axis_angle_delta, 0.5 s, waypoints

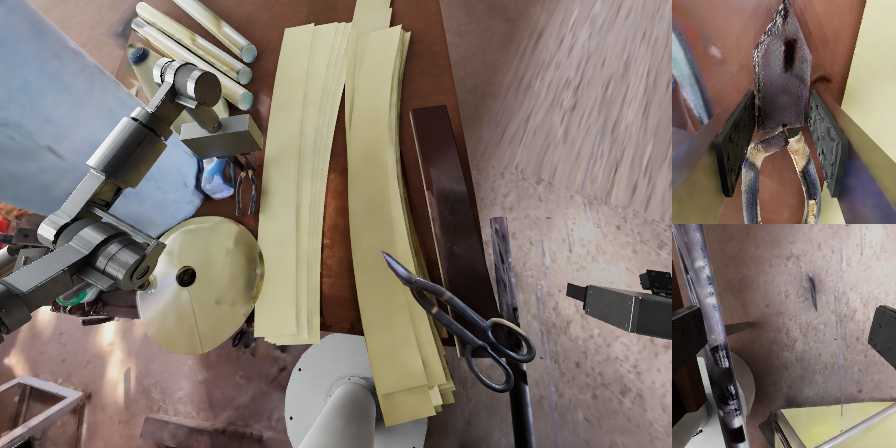R 403 -436 126, 29 -1 -96, -3 -100 0, 94. L 655 354 28, 0 1 -100, 22 -98 -1, 30. Camera 301 -65 694, 30 19 -94, 16 -98 -15

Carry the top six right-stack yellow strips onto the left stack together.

right position: 0.0 0.0 0.0; rotation: 0.55 0.01 0.83 0.1
left position: 0.1 0.0 -0.3; rotation: -0.30 -0.26 -0.92 0.1; gripper: 4.6
